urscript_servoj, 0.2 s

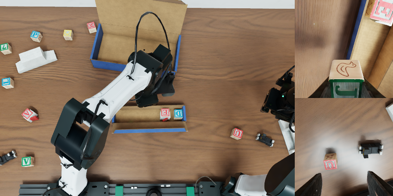R joints -26 92 73 -72 -1 -1, 247 -372 154, 0 0 -100, -44 -90 0, 50. L joints -37 115 92 -68 0 41, 309 32 95, -3 1 -100, -97 -24 2, 30. Camera 40 41 903, 32 -2 -95, 0 -100 2
servoj([-0.4584, 1.5978, 1.2787, -1.2587, -0.0199, -0.0239]) # right
rq_move(120) # right
servoj([-0.6391, 2.0139, 1.6047, -1.1785, -0.0029, 0.7171]) # left
rq_move(173) # left

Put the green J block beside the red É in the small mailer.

rq_move(118) # right
servoj([-0.7754, 1.9462, 1.5774, -1.1806, -0.0085, 0.7759]) # left
rq_move(205) # left
